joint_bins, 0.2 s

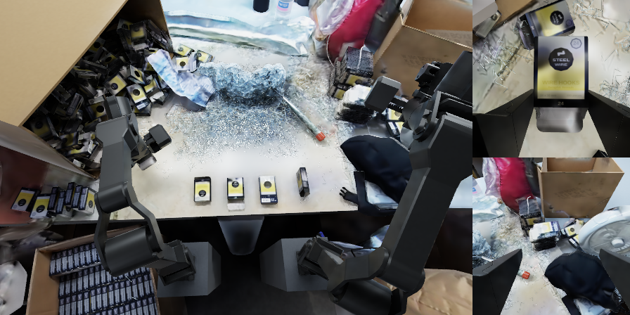R joints -30 72 90 -54 1 1, 298 -357 345, 69 -42 -59, -52 -86 0, 85. L joints 19 91 68 -51 -5 -16, 315 302 96, 23 17 -96, 58 -81 0, 53. Camera -15 33 770, 42 -2 -91, -4 -100 1

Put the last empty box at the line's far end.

128 128 128 128 128 128 253 129 96 90 139 138 160 153
